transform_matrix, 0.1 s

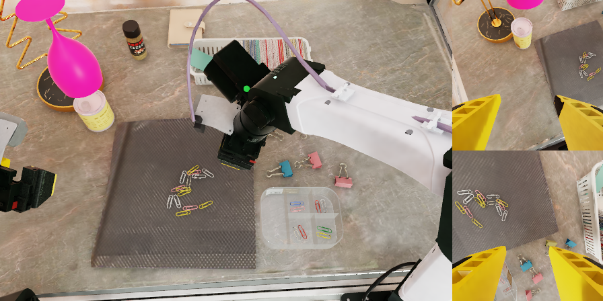R 302 -44 107, 26 19 -95, 92 -35 18, 62. L 236 310 154, 51 -22 -83, -37 -93 1, 79. Camera -21 -11 703, 45 -1 -89, -5 -100 -1
right matrix: 0.296 0.919 0.259 0.302 0.916 -0.350 0.195 -0.044 0.270 0.179 -0.946 0.107; gripper: 0.062
left matrix: 0.776 -0.366 0.513 0.236 -0.297 -0.930 -0.216 0.310 0.557 0.015 -0.831 0.154; gripper: 0.079

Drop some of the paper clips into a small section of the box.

right matrix: -0.077 0.993 0.093 0.278 0.993 0.068 0.096 -0.012 0.089 0.100 -0.991 0.089; gripper: 0.050
left matrix: 0.744 -0.422 0.518 0.234 -0.342 -0.907 -0.247 0.304 0.574 0.007 -0.819 0.165; gripper: 0.080
